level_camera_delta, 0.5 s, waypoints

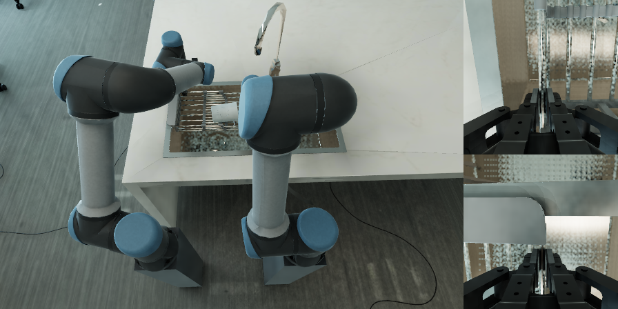R 56 990 696, 0 99 13, 2 13 -99, 7. L -235 977 878, 0 100 1, 1 1 -100, 7. Camera 989, -2 87 49, 100 2 0

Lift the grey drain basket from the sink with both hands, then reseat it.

R499510497499500500493 L500515497499500500494
